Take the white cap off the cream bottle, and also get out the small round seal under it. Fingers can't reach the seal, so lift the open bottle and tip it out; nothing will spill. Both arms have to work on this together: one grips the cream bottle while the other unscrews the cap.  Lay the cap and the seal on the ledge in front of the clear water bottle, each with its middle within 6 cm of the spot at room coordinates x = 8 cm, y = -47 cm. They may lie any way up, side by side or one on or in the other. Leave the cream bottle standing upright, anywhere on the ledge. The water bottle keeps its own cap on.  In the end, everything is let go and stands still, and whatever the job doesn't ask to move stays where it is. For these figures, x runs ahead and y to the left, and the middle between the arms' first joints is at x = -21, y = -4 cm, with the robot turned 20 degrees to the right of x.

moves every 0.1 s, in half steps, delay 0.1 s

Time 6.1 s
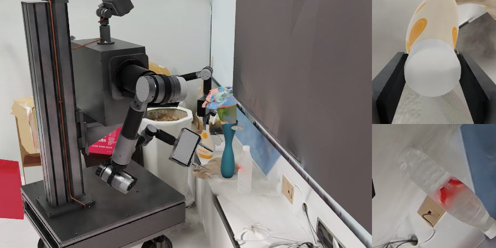C520 R527700686584553511538427557082e428670597 L527690766499600500459500409031e443639772

L502420500e512456537
L499418506
L501454504502544498490
L502490502500586498490
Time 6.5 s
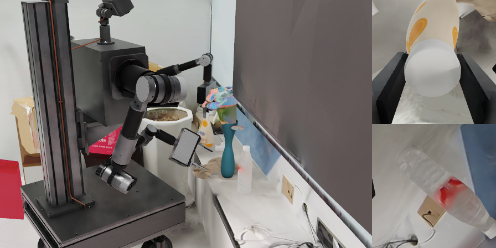C520 R527700686584553511538427557082e428670597 L527674765499600500452500412031e446631777

L500500502500594500490e493466546
L501498504500594500490e495464543
L499498508502594500490
L498500502500594498490
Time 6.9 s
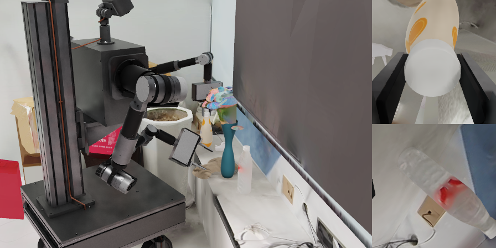C520 R527700686584553511538427557082e428670597 L527673765499600500405499468031e445625784

L500500502500550500490
L500498502502508500490
hold
hold
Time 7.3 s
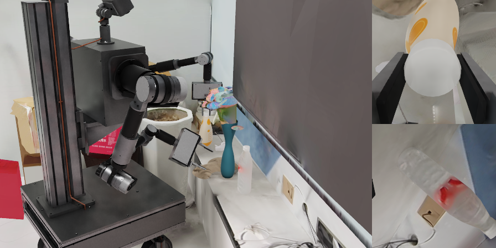C520 R527700686584553511538427557082e428670597 L527673766499600500400499499031e445623787

R504494513499494496500e506504501
R513478555498478486500e532520497
R519458602496458472500e565540491
R516442639493440457500e595552485
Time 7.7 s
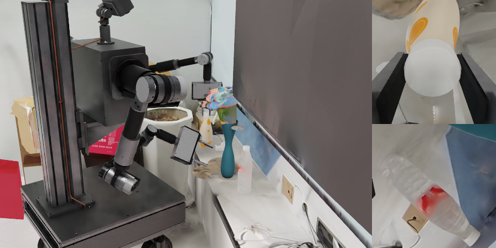C520 R529696694586546521525426562082e434673597 L527673765499600500400499499031e445623787

R503440656489430445500e623556482
R485452656482426438500e645552483
R470472643475424431500e659542482
R469500619470428430500e665528481
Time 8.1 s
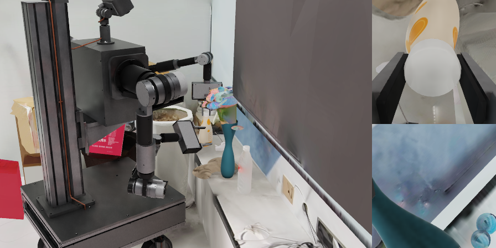C520 R526685729575515564458437565082e460683593 L527673765499600500400499499031e445623787

R472530588467436434500e660512484
R485548559468444440500e647500484
R499556533471456448500e623490486
R510552515477470461500e593488489
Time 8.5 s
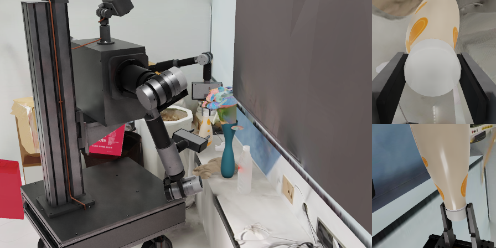C520 R520692746542506590411483543082e491686589 L527673765499600500400499499031e445623787

R511532504486482478500e554490493
R506510501494494491500e520496497
hold
hold
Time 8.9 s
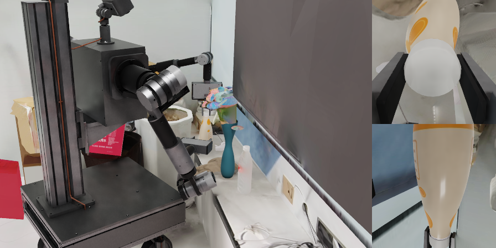C520 R522698747533509594406501533082e502684589 L527673765499600500400499499031e445623787

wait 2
R506506523e510496525
R520512576e525486577
R530508611e530474613
R523496590e523474592
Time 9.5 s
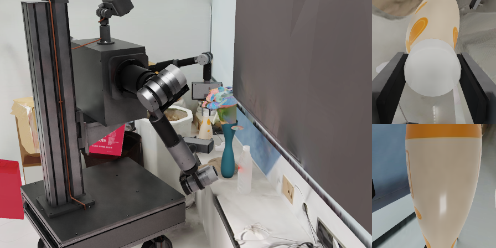C520 R525700758533509594406500533082e505682597 L527673765499600500400499499031e445623787

R508492539e511488541
R502496510
hold
hold
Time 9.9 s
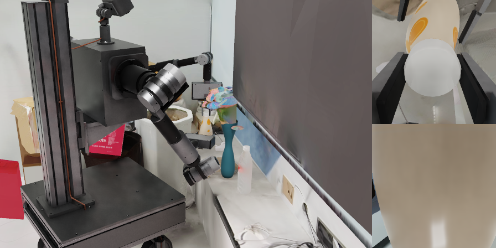C520 R527699766533509594405500533082e507679607 L527673765499600500400499499031e445623787

hold
hold
R500500500500500500460
R500500500500500500460
R498500500500500500460
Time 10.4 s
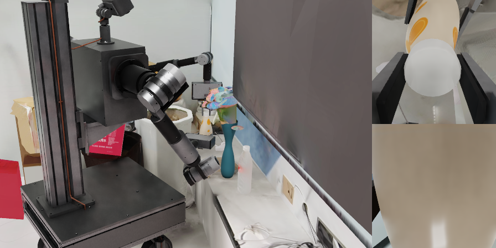C520 R527699766533509594405500533062e507679607 L527673765499600500400499499031e445623787

R500500500500500500460
R500500500500500502460
R500490500
R500482498
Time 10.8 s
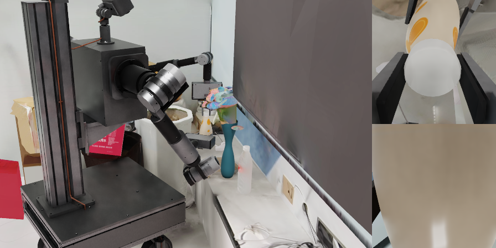C520 R527699766532509594405500533061e507680607 L527673765499600500400499499031e445623787

R500488498
Re484504499
Re484504501
hold
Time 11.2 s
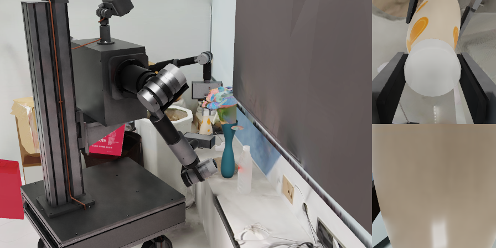C520 R527699766532510594405500533061e505680606 L527673765500600500400500500031e445623786

L500500502500452500490
L500500500500404500490
L499502496498398500490
L500502498498398500490
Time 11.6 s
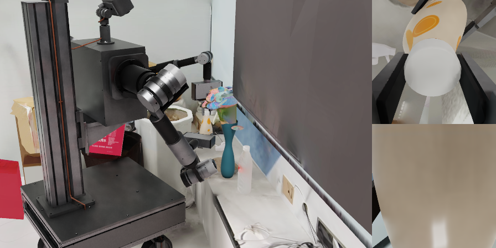C520 R527698766533510594406500533061e504681606 L527672765500600500412500453031e445625784

L502502498500396500490
L501500496500396500490
L499500496498398500490e502510486
L501502496498398500490e500508490
